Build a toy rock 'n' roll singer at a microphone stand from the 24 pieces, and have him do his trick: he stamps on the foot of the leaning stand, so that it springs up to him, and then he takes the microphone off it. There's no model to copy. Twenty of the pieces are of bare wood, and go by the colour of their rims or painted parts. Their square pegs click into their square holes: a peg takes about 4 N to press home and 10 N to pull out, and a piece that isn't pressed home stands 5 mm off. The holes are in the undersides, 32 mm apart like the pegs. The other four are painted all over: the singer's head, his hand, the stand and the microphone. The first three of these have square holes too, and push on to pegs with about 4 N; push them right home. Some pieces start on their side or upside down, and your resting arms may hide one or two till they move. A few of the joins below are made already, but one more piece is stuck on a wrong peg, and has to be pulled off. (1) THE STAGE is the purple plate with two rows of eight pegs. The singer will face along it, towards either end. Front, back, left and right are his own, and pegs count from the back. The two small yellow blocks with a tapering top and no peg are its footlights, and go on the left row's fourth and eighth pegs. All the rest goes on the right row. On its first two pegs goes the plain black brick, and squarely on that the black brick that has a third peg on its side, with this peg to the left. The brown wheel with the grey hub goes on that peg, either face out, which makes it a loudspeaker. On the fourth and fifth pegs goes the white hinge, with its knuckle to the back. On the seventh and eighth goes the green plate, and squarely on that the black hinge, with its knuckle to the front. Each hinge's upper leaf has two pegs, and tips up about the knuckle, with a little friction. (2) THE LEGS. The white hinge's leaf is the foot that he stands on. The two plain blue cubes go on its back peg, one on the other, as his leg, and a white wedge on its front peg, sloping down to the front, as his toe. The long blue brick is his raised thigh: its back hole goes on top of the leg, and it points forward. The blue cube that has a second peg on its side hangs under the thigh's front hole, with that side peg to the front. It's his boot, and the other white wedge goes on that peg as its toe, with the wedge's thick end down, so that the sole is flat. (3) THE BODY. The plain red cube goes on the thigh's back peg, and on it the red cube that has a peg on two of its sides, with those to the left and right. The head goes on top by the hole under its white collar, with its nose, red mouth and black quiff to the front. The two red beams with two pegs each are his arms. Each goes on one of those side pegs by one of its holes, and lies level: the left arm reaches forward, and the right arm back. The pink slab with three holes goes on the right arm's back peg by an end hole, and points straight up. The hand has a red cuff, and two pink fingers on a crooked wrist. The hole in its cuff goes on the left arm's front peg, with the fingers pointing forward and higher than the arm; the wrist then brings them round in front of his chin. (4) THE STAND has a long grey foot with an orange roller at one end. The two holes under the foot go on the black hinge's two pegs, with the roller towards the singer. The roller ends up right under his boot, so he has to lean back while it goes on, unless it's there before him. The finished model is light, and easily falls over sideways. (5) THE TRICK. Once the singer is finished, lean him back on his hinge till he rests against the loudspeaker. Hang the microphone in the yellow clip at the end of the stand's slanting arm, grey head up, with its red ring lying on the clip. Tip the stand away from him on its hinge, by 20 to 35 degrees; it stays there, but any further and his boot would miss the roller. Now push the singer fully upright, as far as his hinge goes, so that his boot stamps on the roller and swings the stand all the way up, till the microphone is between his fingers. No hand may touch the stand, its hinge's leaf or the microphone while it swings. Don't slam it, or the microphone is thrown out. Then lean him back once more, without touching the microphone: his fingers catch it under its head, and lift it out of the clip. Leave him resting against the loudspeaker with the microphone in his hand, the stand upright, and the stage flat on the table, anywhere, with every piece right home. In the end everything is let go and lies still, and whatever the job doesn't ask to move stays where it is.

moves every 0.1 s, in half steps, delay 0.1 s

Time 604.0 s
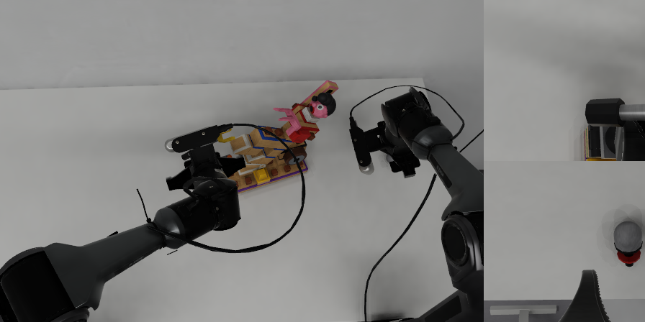C565 R591692345533593515478492597058 L485679336477572566594500533015

R509536524495468480500 L500504504
R507536520497480488500 L500504504
R505534514496488494500
R503530512498490496500
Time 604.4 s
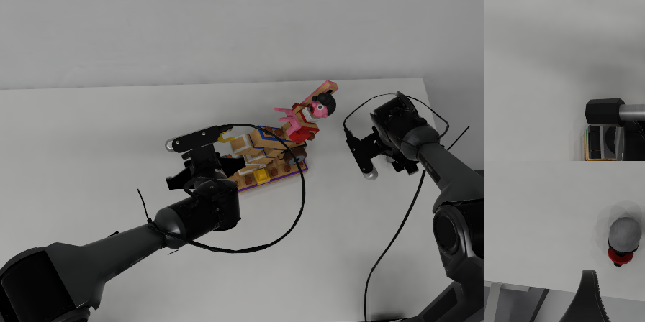C565 R593697347539590518464497593058 L485679336477571567595500533015

R504526508498492496500
R504526508498494498500
R506524508498496498500
R506524508498496498500
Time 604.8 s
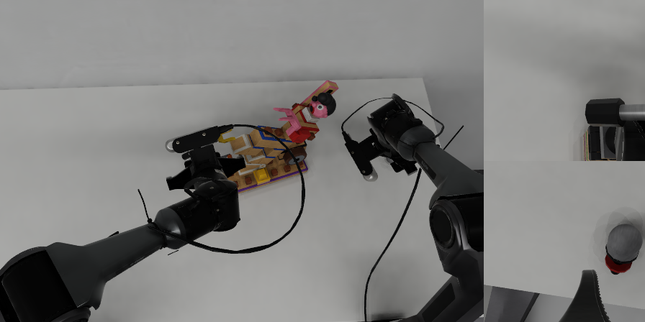C565 R593700348539590518461498592058 L485679336477571567595500532015

R506522506
R502516504
R502512502
R500512502
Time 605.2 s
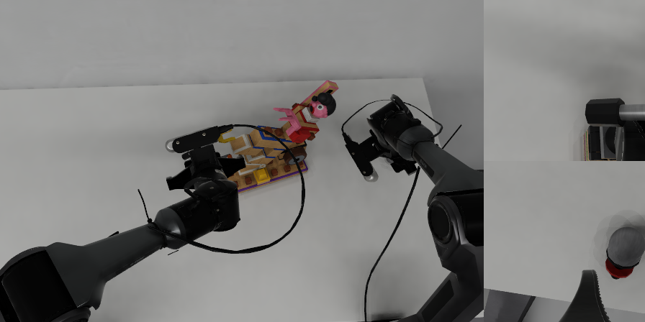C565 R594701349540590519461498592058 L485679336477571567595500532015

R500510502
R500510502
R500510502
R500510502
R500510502
R500508502
R500504500
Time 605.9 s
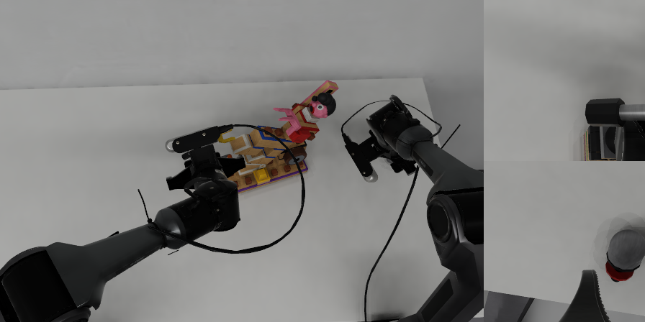C565 R594702349540590518460499592058 L485679336477571567595500532015

hold
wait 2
L498506500
L496512502500498500490
L496512502
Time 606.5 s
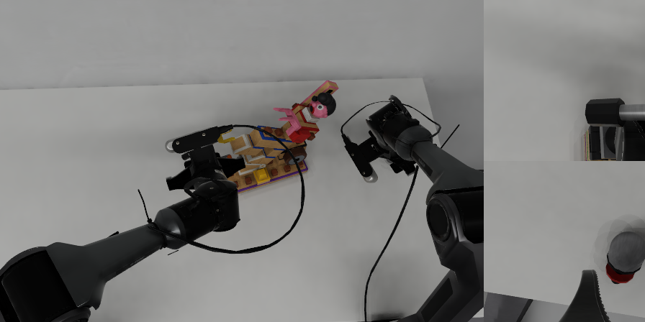C565 R594702349540590518460499592058 L485680336477571567594500533015

L498508502
L498506502
L500506502
L500508500
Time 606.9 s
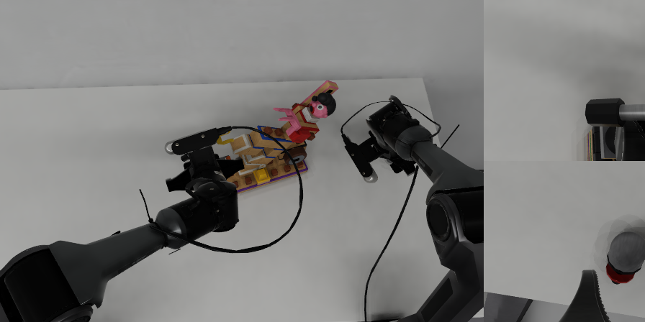C565 R594702349540590518460499592058 L485681336476571567594500533015

L500506500
L500504500
L500502500
L502500500
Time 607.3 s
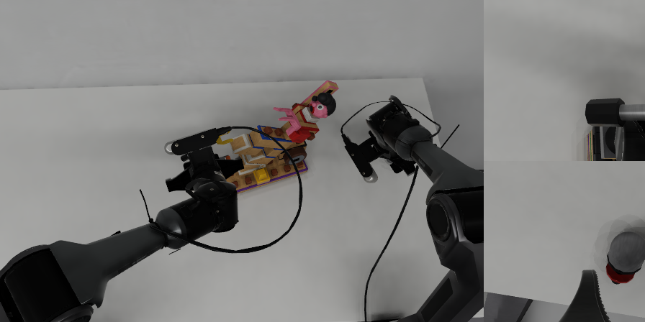C565 R594702349540590518460499592058 L485681336476570567594500533015

L502500500
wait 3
L502524490494500504490
L503550480488500505490
L499564478486500507490
L495578474482498509490
L489582471479496511490
L489584471480496509490
L487572471482498509490
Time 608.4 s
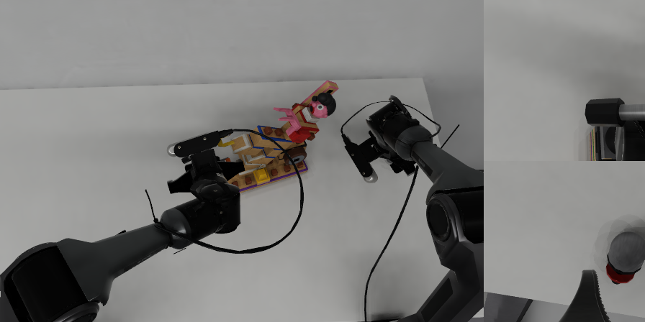C565 R594702349540590518460499592058 L485684336475571566594502534015

L487570471482498509490
L495548480488500505490
L499526488492500502490
L498510496498500500490
L496496504502502500490
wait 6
